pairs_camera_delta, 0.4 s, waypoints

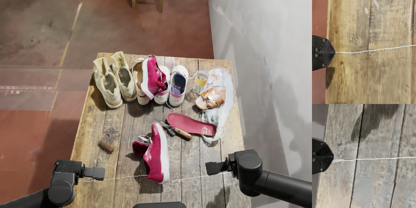R 348 301 1088, 19 44 88, -11 -88 47, 0. L -356 336 1074, -20 46 86, -2 88 -48, 0. Camera 1195, 1 -47 -88

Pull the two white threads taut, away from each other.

R: position x=+34 y=-16 z=+6 rotation rx=+0.0 ry=+0.9 rz=+0.6 grip=-1 | L: position x=-3 y=-3 z=-1 rotation rx=+0.1 ry=-0.2 rz=-0.2 grip=-1
